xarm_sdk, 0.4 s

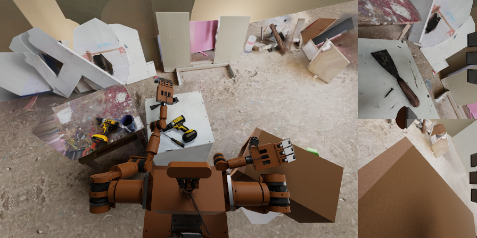R 286 -445 282, 53 -4 -85, 50 82 28, 114, tips -129 -30 147, -226 -162 111, -204 -195 108, -175 -220 96. L 750 169 102, 8 33 -94, 67 69 29, 113, tips -132 42 141, -207 170 111, -181 200 110, -151 223 99. Camera -129 26 1310, 49 2 -87, 2 -100 -2
right.set_servo_cartesian([286.3, -445.4, 281.8, 161.7, 27.1, 139.9])
right.set_gripper_position(850)
right.move_thumb(-129.1, -29.8, 147.4)
right.move_index(-226.2, -162.1, 111.2)
right.move_middle(-203.7, -194.8, 108.1)
right.move_ring(-175.3, -220.4, 95.8)
left.set_servo_cartesian([750.2, 168.8, 101.9, 162.7, -9.7, 138.8])
left.set_gripper_position(797)
left.move_thumb(-131.8, 41.7, 141.1)
left.move_index(-206.8, 170.1, 111.3)
left.move_middle(-181.5, 200.0, 109.8)
left.move_ring(-151.3, 223.3, 98.7)

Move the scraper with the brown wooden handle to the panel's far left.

right.set_servo_cartesian([286.3, -445.3, 281.7, 161.8, 27.1, 139.9])
right.move_index(-225.3, -161.6, 111.9)
right.move_middle(-202.9, -194.4, 108.8)
right.move_ring(-174.9, -220.2, 96.0)
left.set_servo_cartesian([751.8, 172.3, 100.4, 163.2, -9.5, 138.9])
left.set_gripper_position(799)
left.move_thumb(-131.8, 41.7, 141.0)
